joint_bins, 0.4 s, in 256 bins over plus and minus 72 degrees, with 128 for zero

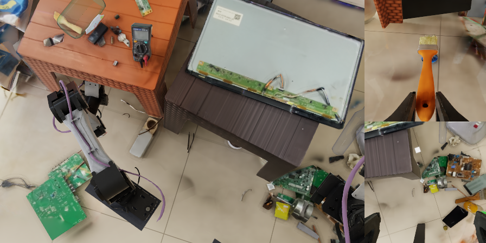R joints -13 74 90 -80 -6 -11, 271 -244 276, 45 0 -89, -1 -100 -1, 90. L joints 67 186 79 86 41 15, 281 572 -238, 88 38 -27, 40 -92 0, 18. Camera 53 29 1021, 21 14 -97, 56 -83 0

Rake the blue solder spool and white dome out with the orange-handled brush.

128 128 128 128 128 128 255 125 129 132 128 123 125 12
